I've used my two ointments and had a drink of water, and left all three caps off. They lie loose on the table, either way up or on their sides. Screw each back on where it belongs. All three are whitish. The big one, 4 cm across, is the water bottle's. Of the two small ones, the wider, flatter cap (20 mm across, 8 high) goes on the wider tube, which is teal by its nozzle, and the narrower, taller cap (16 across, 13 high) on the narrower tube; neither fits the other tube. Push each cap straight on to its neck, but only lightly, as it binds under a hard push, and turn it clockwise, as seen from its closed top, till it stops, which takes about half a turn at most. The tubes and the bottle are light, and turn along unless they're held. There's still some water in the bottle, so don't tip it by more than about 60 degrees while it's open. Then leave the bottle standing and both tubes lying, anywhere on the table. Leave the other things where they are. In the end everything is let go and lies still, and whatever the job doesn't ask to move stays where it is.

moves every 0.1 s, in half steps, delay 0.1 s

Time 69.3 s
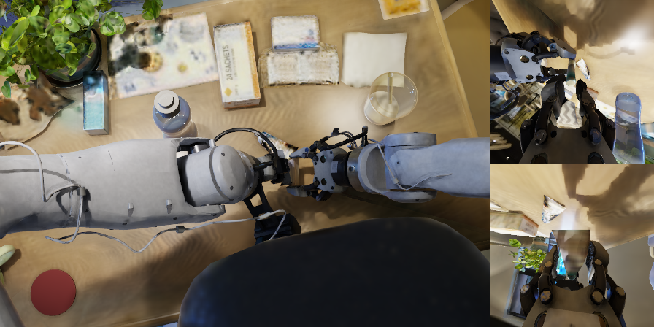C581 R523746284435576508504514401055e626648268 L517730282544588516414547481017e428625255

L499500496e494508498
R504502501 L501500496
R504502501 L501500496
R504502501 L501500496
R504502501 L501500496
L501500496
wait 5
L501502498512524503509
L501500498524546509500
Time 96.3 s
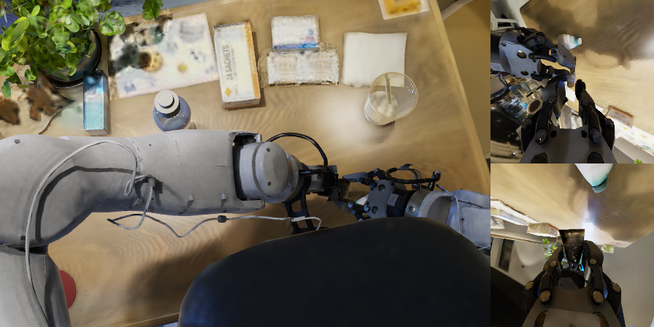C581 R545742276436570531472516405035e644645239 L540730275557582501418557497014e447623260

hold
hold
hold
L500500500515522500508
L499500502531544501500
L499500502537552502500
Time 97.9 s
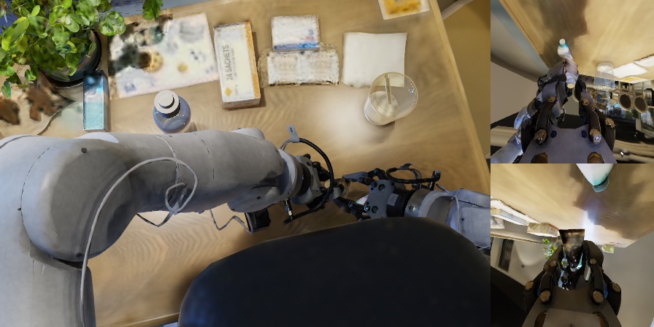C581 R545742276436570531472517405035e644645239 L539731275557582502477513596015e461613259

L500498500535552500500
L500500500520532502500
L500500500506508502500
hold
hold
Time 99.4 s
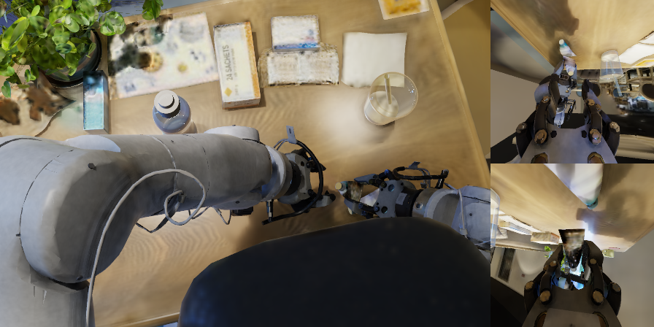C581 R552745275443577528470512405035e645643237 L534725275557582502492503600039e462603256

R563512500486508477490 L498488499490484499500
R553510503489508482490 L498490501492488500500
R551508503489508482490 L498490501492488500500
R565514498486510477490 L496488501490484499500
R553510503490508483490 L498490499492488498500
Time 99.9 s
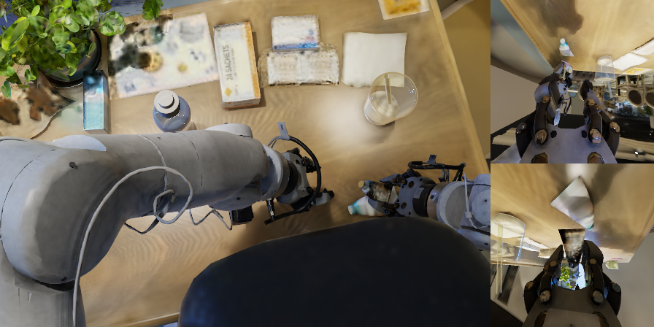C581 R566748275460589521465506406035e646639235 L533723275556583502480512597039e460602256

R553510503489508480490 L498490501492490498500e472506502
R566514501486512475490 L498490501490486499500e468506501
R551510504491510481490 L500492500490486497500
R553512503491510481490 L501492498490488497500
R565514500488512476490 L496490499490484499500
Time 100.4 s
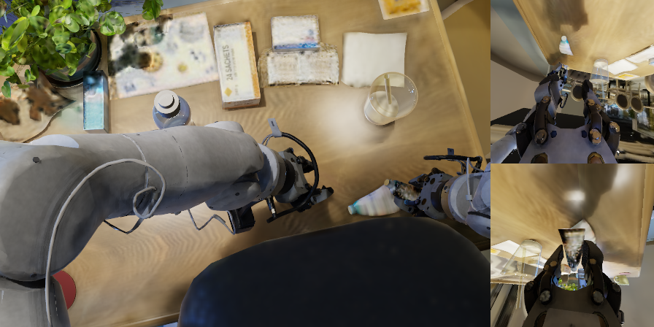C581 R581751274478597514459504409035e646638234 L532721275557582502469519593039e454603256

R551512503491508481490 L498490499492488500500
R548514501490508483490 L498490501492488500500
R556518500488510478490 L497490503490486499500
R549516502491510481490 L498490501492488498500
R532520503494508484490 L498490499494490498500
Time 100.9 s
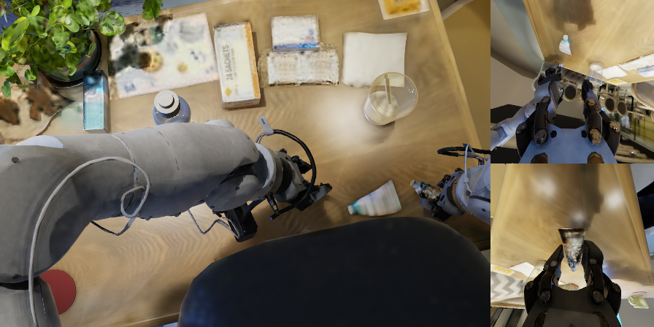C581 R595755273498600505452503413035e646640236 L531719274556583501458527587039e452602256

R527526500494506484490 L498492501494490500500
R520526497493506488490 L499492502494492500500
R518522495495504490490 L499492502496492499500
R516518496496504491490 L501494502496494499500
R510512495497502495490 L501496502
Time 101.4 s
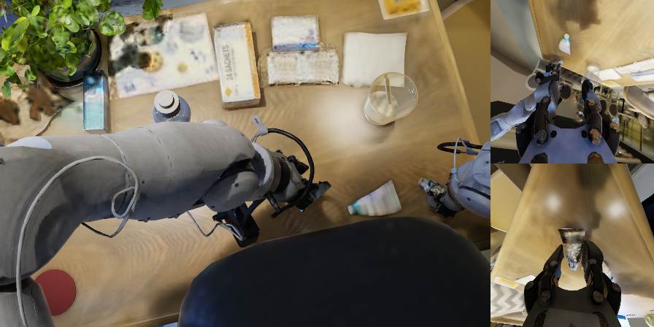C581 R601760274510600501447506415035e644644240 L530718274556583501452532582039e450602255

R503510497 L501496502
R501512496499500498490 L501496502
R501514496
R501516496
R503516497496502499490
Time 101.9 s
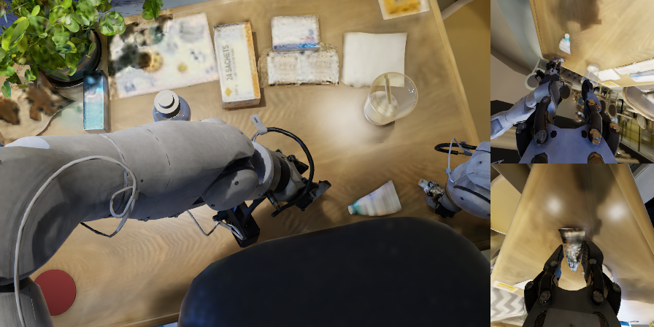C581 R602763274512599500447506415035e643646241 L530718274556583501451532581039e450602255

R501512496
R501506496
R501502496
R502502494
R502502494
hold
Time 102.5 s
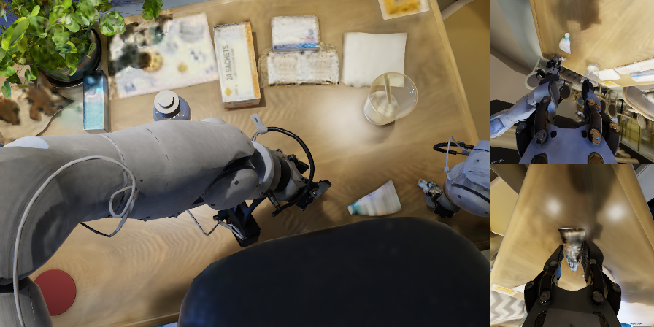C581 R602764273512599499446506416035e643647242 L530718274556583501451532581039e450602255

hold
hold
R498486499501500498536
R498470501501500498536
R494462507502500501527
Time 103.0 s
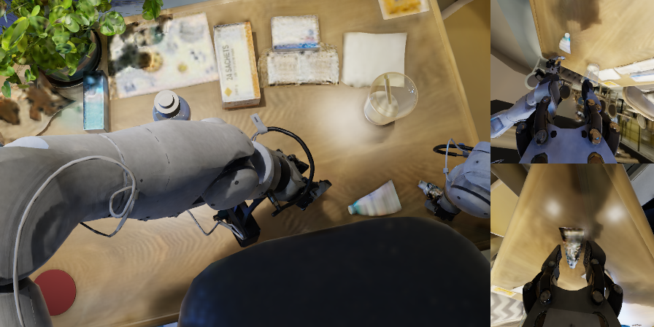C581 R602763272513599498447505416053e643646242 L530718274556583501451532581039e450601255

R496460507502500501508
R494438507
R494416507
R493408510
R493408508
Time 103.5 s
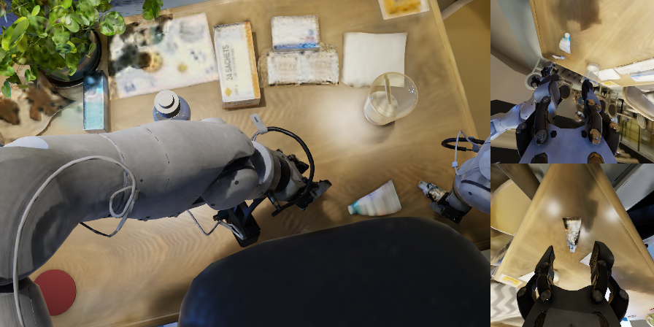C581 R601748272514599497447505416070e645641237 L530718274556583501451532581039e450601255

R495442509
R497478510
R499496504
R499498504
R499498504
R499498504
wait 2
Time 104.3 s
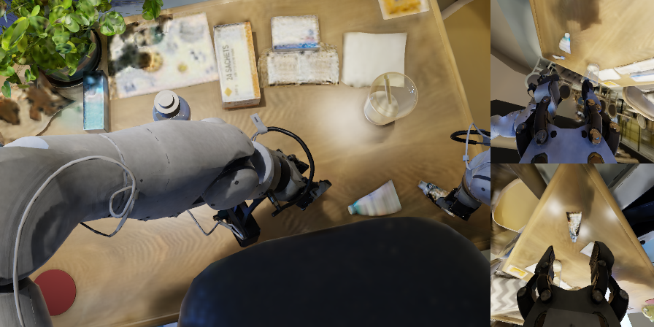C581 R600739273513599498447506416070e647637233 L530718274556583501451532581039e450601255

hold
hold
hold
hold
hold
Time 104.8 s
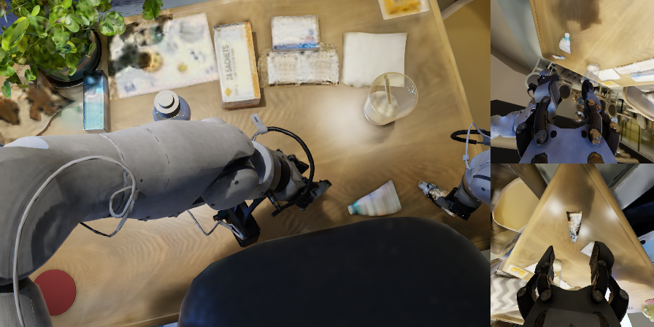C581 R600739273513599498447506416070e647637233 L530718274556583501451532581039e450601255

hold
hold
hold
hold
hold
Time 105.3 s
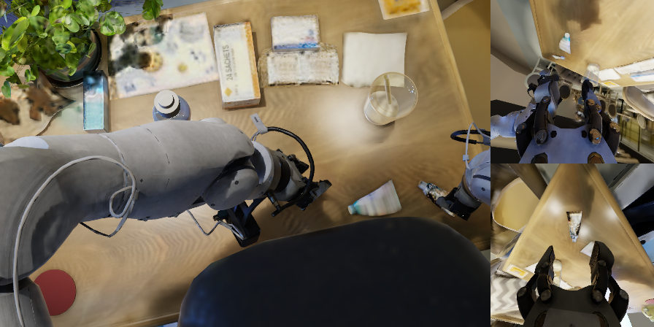C581 R600739273513599498447506416070e647637233 L530718274556583501451532581039e450601255

hold
hold
hold
hold
hold
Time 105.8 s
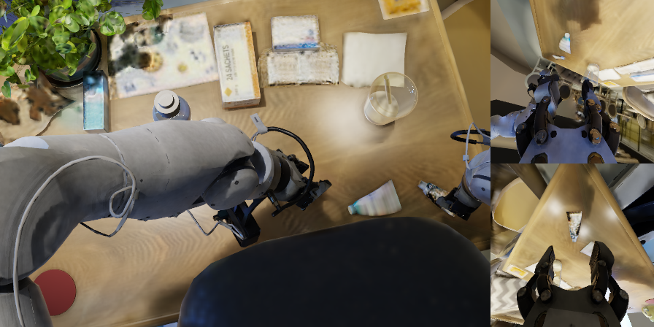C581 R600739273513599498447506416070e647637233 L530718274556583501451532581039e450601255

done
